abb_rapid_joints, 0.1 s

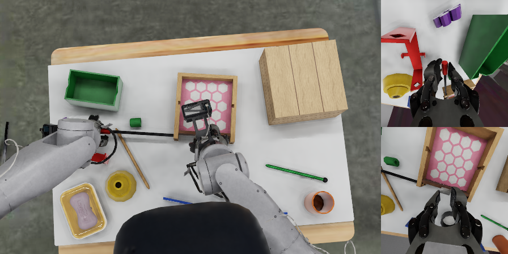R joints -82 -81 54 -100 -86 27 65, 379 -62 76, 49 9 -87, 18 -98 -1, 24. L joints 31 -48 1 -85 -109 29 42, 416 218 44, 25 -4 -97, 96 -13 26, 13. Camera 186 -9 1345, 17 -1 -99, -8 -100 0
T_ROB_R: MoveAbsJ [-81.9,-80.9,54.2,-99.6,-85.8,27.4,64.7], vmax, fine, tool0;
T_ROB_R: g_MoveTo 24.2;
T_ROB_L: MoveAbsJ [30.7,-48.2,1.3,-85.3,-109.0,28.9,41.6], vmax, fine, tool0;
T_ROB_L: g_MoveTo 13.1;

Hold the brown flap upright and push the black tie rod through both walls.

T_ROB_R: g_MoveTo 13.0;
T_ROB_L: MoveAbsJ [30.7,-48.8,1.2,-85.5,-109.4,28.6,42.3], vmax, fine, tool0;
T_ROB_L: g_MoveTo 0.0;
